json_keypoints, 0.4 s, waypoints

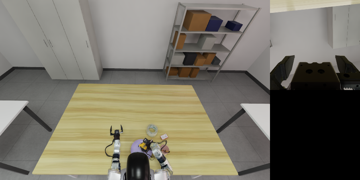R 273 -81 61, 37 41 -83, -75 66 0, 84. L 424 194 118, 98 17 9, -18 98 10, 84. Camera -99 28 1144, 71 -1 -71, 1 -100 2
{"right": {"points": [228.8, -130.8, 161.6, 311.8, -115.4, 61.6, 233.5, -46.7, 61.4]}, "left": {"points": [306.1, 173.7, 106.3, 414.7, 244.7, 123.0, 433.0, 142.7, 112.5]}}

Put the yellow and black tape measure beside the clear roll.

{"right": {"points": [228.0, -136.5, 165.6, 305.8, -125.5, 61.0, 227.5, -56.7, 62.0]}}
